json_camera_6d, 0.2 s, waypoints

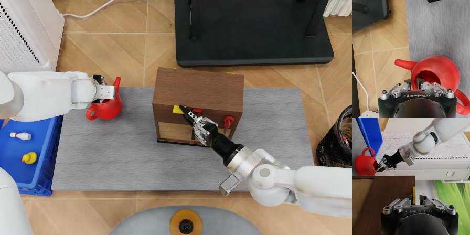R 15 -19 855, -71 -63 32, 0 -45 -89, 17. L -252 -103 1130, 5 -11 99, -7 99 11, 16. Camera 1233, 0 -43 -90
{"right": {"position": [0.015, -0.019, 0.855], "rotation": [-0.704, 0.637, -0.316, -0.004, -0.448, -0.894], "gripper": 0.017}, "left": {"position": [-0.252, -0.103, 1.130], "rotation": [0.996, 0.079, -0.045, -0.074, 0.991, 0.113], "gripper": 0.016}}

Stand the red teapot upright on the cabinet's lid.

{"right": {"position": [0.029, -0.007, 0.849], "rotation": [-0.702, 0.638, -0.316, -0.003, -0.446, -0.895], "gripper": 0.020}, "left": {"position": [-0.250, -0.106, 1.124], "rotation": [0.996, 0.082, -0.045, -0.076, 0.991, 0.113], "gripper": 0.000}}
